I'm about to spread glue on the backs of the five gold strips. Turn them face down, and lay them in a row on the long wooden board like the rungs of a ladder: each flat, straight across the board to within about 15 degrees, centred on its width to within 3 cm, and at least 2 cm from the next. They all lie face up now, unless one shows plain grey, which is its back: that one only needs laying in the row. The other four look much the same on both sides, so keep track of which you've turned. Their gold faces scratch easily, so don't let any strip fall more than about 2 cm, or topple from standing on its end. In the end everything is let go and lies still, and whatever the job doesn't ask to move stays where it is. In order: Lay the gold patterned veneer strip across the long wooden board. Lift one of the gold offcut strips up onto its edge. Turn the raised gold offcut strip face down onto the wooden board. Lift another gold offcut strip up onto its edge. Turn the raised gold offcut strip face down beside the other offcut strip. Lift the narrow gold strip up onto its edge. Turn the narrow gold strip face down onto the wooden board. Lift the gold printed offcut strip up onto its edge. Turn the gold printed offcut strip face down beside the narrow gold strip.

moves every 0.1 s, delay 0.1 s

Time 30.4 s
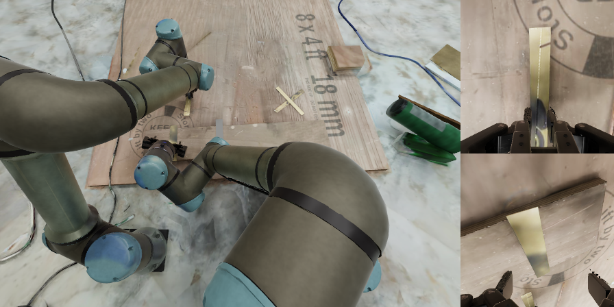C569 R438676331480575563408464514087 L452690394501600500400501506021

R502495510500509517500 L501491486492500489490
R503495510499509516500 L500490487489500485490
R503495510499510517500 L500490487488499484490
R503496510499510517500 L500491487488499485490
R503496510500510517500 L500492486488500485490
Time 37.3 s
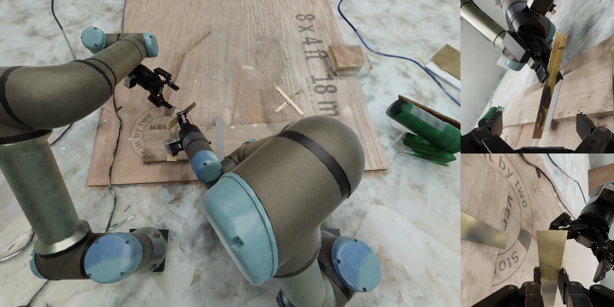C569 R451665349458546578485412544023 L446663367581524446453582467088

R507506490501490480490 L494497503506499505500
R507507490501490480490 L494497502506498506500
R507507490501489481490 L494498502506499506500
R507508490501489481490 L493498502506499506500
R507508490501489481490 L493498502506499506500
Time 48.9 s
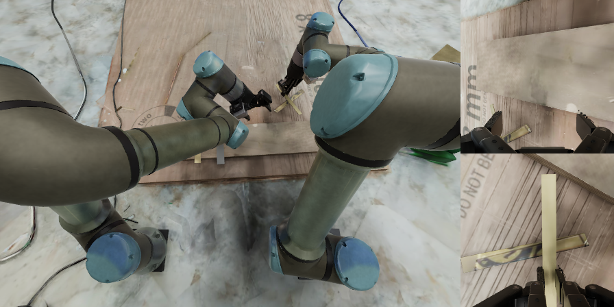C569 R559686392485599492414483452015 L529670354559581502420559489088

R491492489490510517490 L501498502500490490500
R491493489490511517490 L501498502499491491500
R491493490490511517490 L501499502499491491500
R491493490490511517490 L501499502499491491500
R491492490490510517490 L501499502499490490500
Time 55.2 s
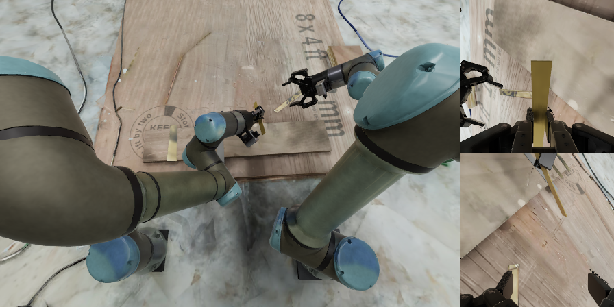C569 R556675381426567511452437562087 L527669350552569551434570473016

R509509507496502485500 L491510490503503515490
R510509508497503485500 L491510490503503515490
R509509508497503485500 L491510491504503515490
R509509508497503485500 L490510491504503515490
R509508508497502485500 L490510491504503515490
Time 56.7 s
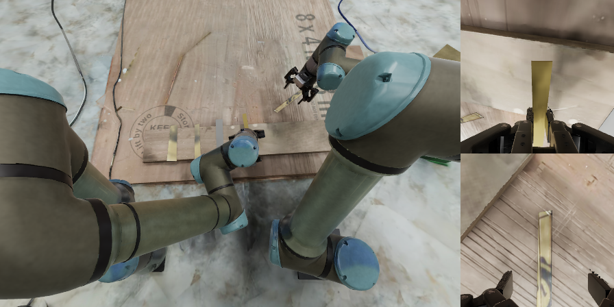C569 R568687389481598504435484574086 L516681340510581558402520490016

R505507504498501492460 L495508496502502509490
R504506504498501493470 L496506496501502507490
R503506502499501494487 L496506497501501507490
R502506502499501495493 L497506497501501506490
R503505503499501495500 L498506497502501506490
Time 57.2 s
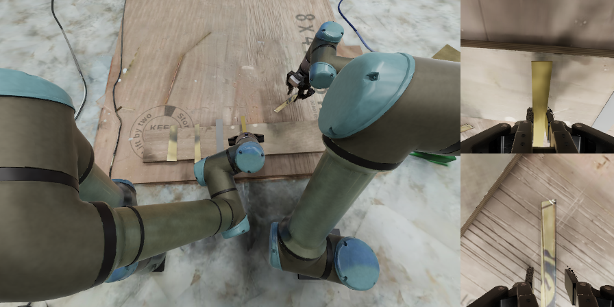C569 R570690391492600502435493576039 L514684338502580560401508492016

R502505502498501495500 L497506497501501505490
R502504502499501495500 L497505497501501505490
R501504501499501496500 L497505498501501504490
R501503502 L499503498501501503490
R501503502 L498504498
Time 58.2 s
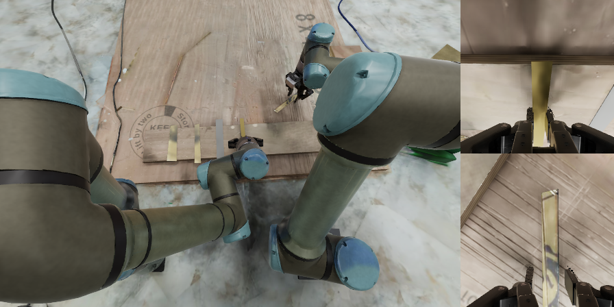C569 R571693392500600500436500577039 L513687337497579562400501494016

R502503502 L498504498
R501503502 L498504498
R501503501 L499503498
R501503501 L499503499
R501503501 L499504499
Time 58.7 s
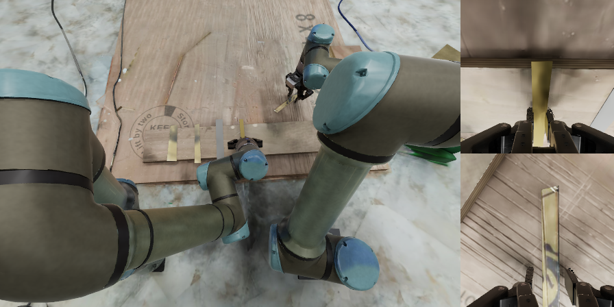C569 R572694392500600500436500577039 L512688336497579562400501494016

R501503501 L498504499
R501502501 L499502499500500501526
L499501499500500501526
L500500500500500501526
L500500500500500500518
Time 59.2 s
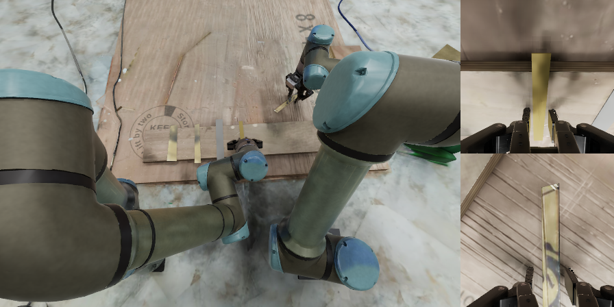C569 R572695392500600500436500577039 L512688336496579561400500494024

L500500500500500500505
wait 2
R499500501500499500500
R499501503499498500500
R499502502
R499503500
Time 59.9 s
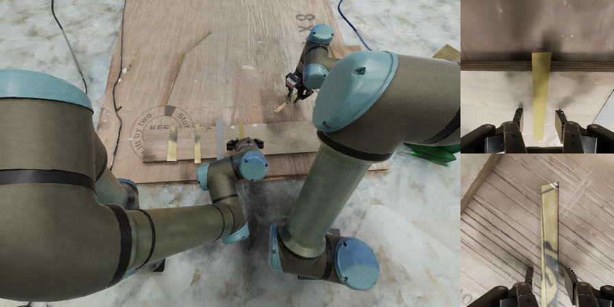C569 R572695393500600500435500576039 L512688336497579562400500494042

R499502499500500500495
R500502500500500500495
R500501500500500500490
R499501499500500500494
R500500500500500500466 L500496500500500500540
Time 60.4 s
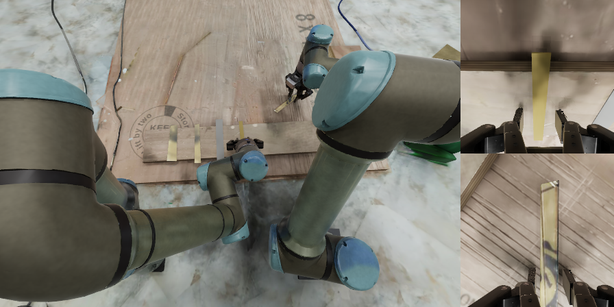C569 R572696393500600500435500576032 L512688336496579562400500494042

R500500499500500500470 L500492500500500500540
R500500500500500500472 L500489500500500500540
R500500500500500500479 L501490500499499497533
R500499500500500500479 L501491499498499495520
R500499500500500500479 L500491500497498494508
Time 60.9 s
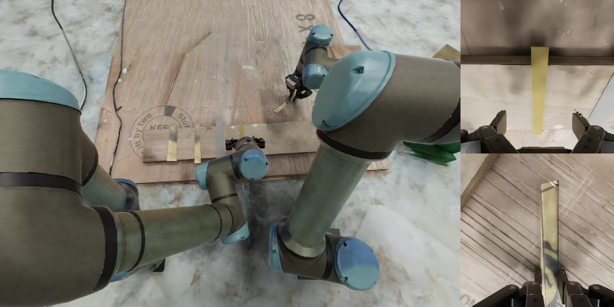C569 R572696393500600500435500576021 L512685336497579561400501494083

L499492500498499495500
R500495500 L500490500495498490500
R500491500 L501487499493497483500
R500487501 L502484500490496479500
R500486501 L503485501490496479500
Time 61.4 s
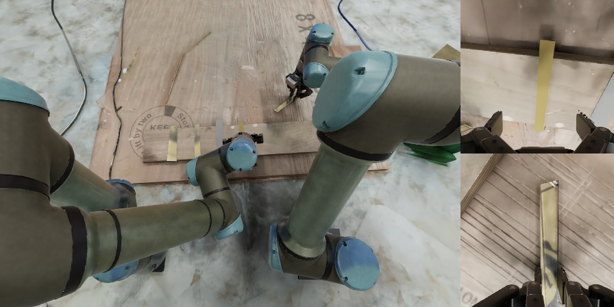C569 R572694393500600500435500576021 L512681335509583554402517490087

R500490501 L502490502494497487500
R500495500 L501496501498498495500
hold
hold
hold
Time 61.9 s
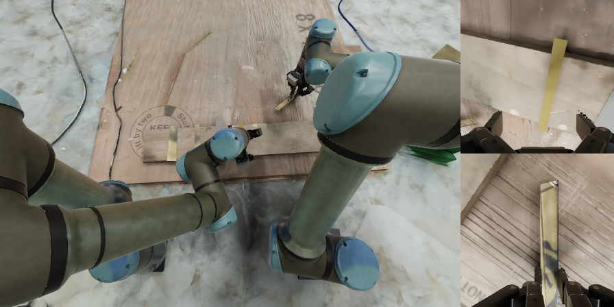C569 R572691393500600500435500576021 L512678336519585549406530485087

hold
R498497495 L505497503498500495500
R496494491 L510495505496499490500
R494493488501500505490 L513494507494498487500
R493493488502501510490 L514495506494497488500
R494493487503501514490 L513495507494497488500
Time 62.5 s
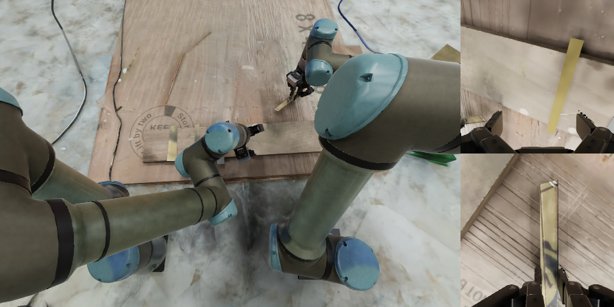C569 R571689390497600500435498576021 L516676337529584545410540482087

R494492487503501514490 L513496507494497488500
R495493488503500515490 L513496507494498488500
R494493488503501515490 L514496507494498488500
R494493488502501515490 L514496507494498488500
R494493487502501514490 L514496507494497488500
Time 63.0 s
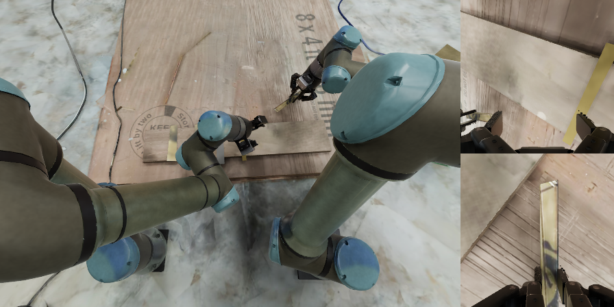C569 R568685385474596505439479576021 L522674340543581539420555474087

R495493487502500514490 L513496507494497488500
R494493487503501514490 L513496507495497488500
R494493487503501514490 L513497507495498488500
R494493487503501514490 L514497507494498488500
R494493487503501514490 L514497507494498488500
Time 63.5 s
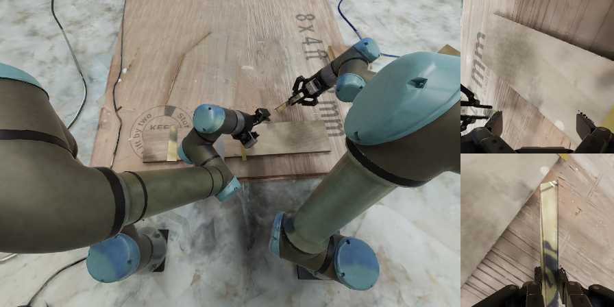C569 R565682379453588509447463576021 L529672343557575534433566466087

R494493488502501515490 L514496507494497488500
R494492488502501515490 L513496507494497488500
R495492488502501514490 L513495508494497488500
R494492487503501514490 L513496507494498488500
R494492488503501514490 L513496507494498488500
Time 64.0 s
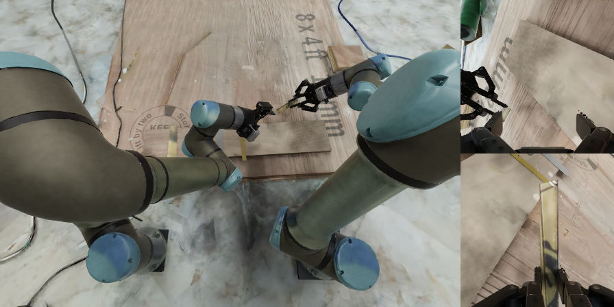C569 R562678373434574513458449575021 L535669346570566529449574457087

R494491488503501515490 L513496507494498488500
R494491489503501514490 L513495507494497488500
R494491489503501514490 L513494507494497488500
R494491489503500514490 L512494507495497488500
R496494493501500509490 L508497505497499492500
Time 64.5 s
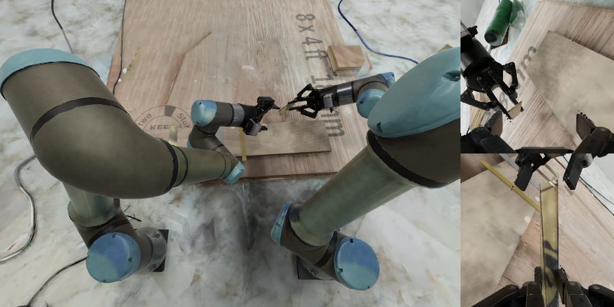C569 R560675368421559517470439573021 L541667349579555527464578449087

R496495494501500508490 L507498504497499493500
R495496494501501508490 L507496504496499493500
R495495493502501510490 L508496504496498492500
R495494493502501511490 L508495504496498491500
R494491492502501513490 L510494505495498490500
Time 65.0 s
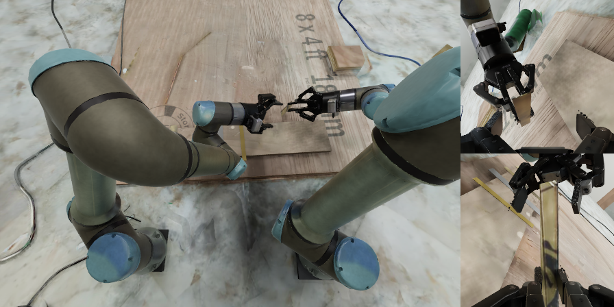C569 R557671365412544519482432571021 L545665351586544526477579443087

R493489491502501514490 L511491506494498488500
R493489492502501514490 L511491506494497488500
R493489494503501514490 L510490505494497488475
R493488495503501515490 L510489505494497488474
R495493498502501509490 L506493502496499492475
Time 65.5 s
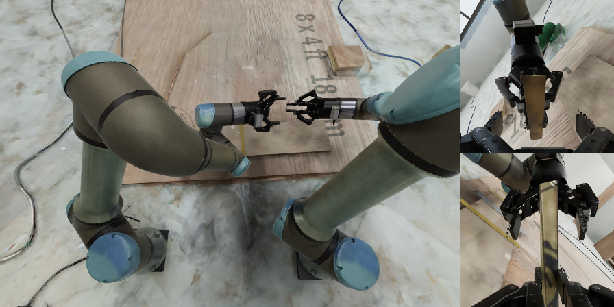C569 R554666361405523522498427569021 L550660354592530526494576435080

R499497500501500504490 L502498501498500497490
R500501500
hold
hold
hold
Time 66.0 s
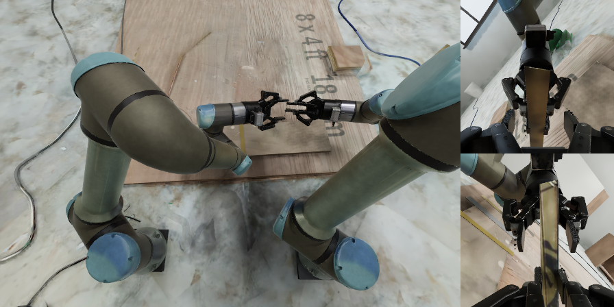C569 R553665361404517522503426568021 L551659354593526526497574433062

hold
L499500501501500500460
L498500501501500499460
L499500501501500499460
L499501500500500500460
L500501500500500501470
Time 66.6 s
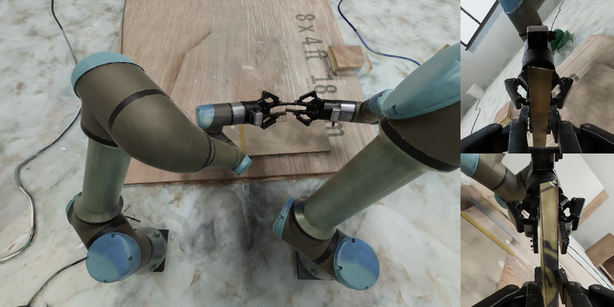C569 R553665361404517522503426568021 L551659354593525526498575434026

L500501500500500500478
L500501500500500500479
L500501500500500500479
L500501500500500500479
hold
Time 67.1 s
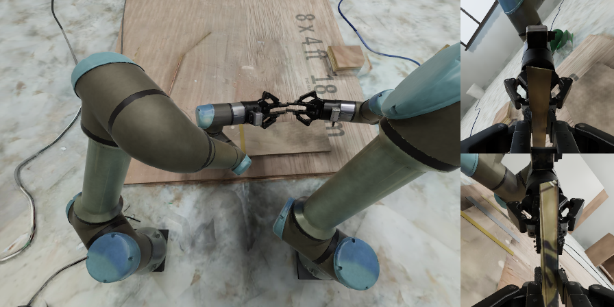C569 R553665361404517522503426568021 L551659354593525526498575434021

hold
hold
hold
R501500500500500500540
R501500500500500500540
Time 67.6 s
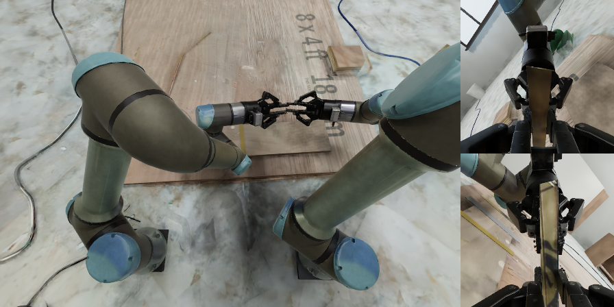C569 R553665361404517522503426568021 L551659354593525526498575434021

R503499500500500500540
R505499500500501500540
R508498499500500500540 L497501498
R510498498500500500529 L493501496
R511498499500500500516 L490502494
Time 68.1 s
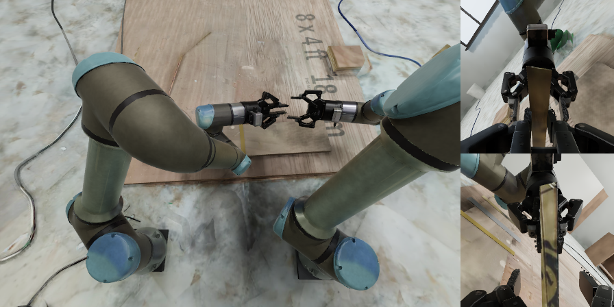C569 R555664360404517522503427568077 L550659354593525526498575434021

R512499499 L489501494
R511498499 L490501494504502508490
R512498498 L490501494507503515490
R511498498501500499500 L490502494510504521490
R512498499501500498500 L491503493510504520490
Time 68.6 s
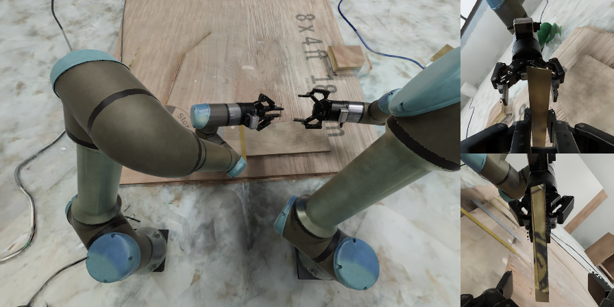C569 R560664359404517522503427568087 L546661351590535526487578438021

R511497499502499497500 L491504492510504520490
R512497499502499497500 L492505492510504520490
R511497499502499497500 L493506492510504521490
R511497499501500497500 L493506492510504521490
R511496499501500497500 L494506492509504520490
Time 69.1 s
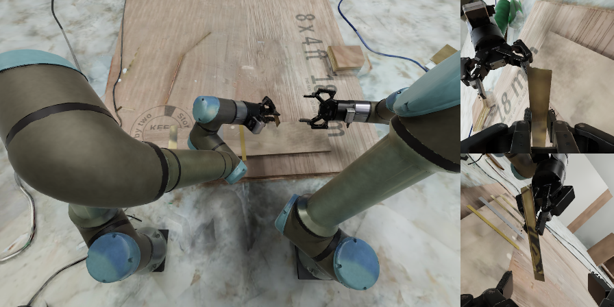C569 R564663358404520521499426567087 L542664348576559528458577453021

R512496498501500497500 L494507492509504520490
R512496498502500497500 L496508493510504520490
R511496499502500497500 L496507493510504520490
R511496500502499497500 L497508493510504520490
R511497499501499497500 L497507493510504520490
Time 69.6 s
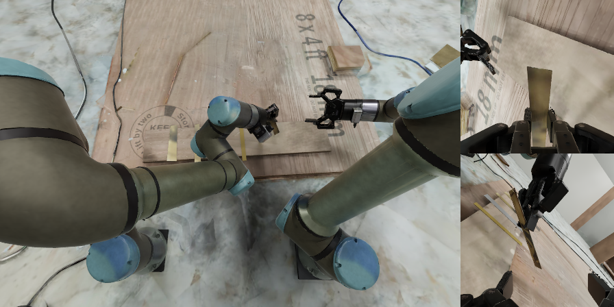C569 R569662357405524521496424565087 L539668345555576534432565467021

R512496499501499497500 L498508494510504520490
R511496499502500497500 L498508494510504520490
R511496499502500497500 L499508494509504521490
R511496498502500497500 L499508494510504521490
R511496498 L499508495510504520490
